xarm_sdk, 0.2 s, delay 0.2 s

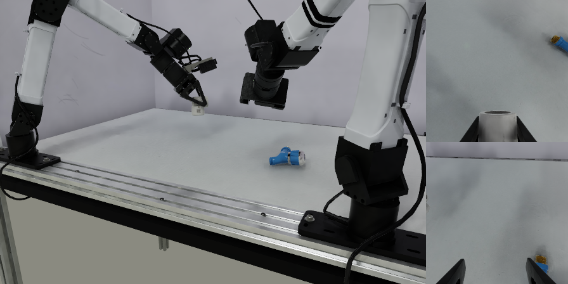R 311 -120 150, 77 35 -53, 33 -93 -14, 59. L 384 93 122, 33 -60 -73, -78 -61 14, 34. Camera -486 -391 294, 85 44 -29, 46 -89 0
right.set_servo_cartesian([311.2, -120.3, 149.5, -164.9, -56.9, 6.8])
right.set_gripper_position(537)
left.set_servo_cartesian([384.4, 92.7, 122.1, 169.0, -42.2, -44.7])
left.set_gripper_position(310)

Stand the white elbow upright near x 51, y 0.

right.set_servo_cartesian([314.0, -159.6, 121.0, -173.4, -32.8, 8.3])
right.set_gripper_position(546)
left.set_servo_cartesian([397.7, 105.5, 144.0, 179.6, -46.8, -49.4])
left.set_gripper_position(0)
